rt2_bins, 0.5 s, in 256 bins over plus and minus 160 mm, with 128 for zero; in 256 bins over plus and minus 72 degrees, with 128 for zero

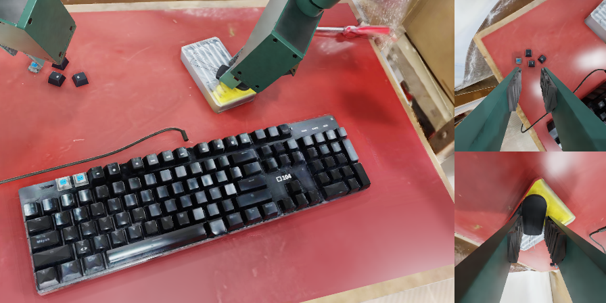R 529 -50 40, 19 26 -95, -81 59 0, 26. L 534 213 103, 34 -20 -92, -50 -87 0, 25. Camera 169 145 509, 43 -28 -86, -23 -95 19

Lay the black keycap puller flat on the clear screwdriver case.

0 130 128 130 128 128 127 114 128 128 128 128 128 128 179
